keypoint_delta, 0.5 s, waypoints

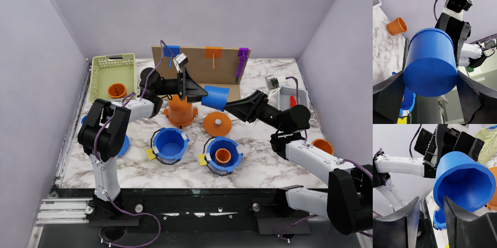R 143 569 388, -87 -21 45, 20 69 70, 35. L 61 594 453, 99 -11 -1, -10 -93 -36, 71. Camera 852, 0 87 49, 100 0 0

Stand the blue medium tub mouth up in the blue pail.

R486495510502504506501498499 L500500500504537515496462485
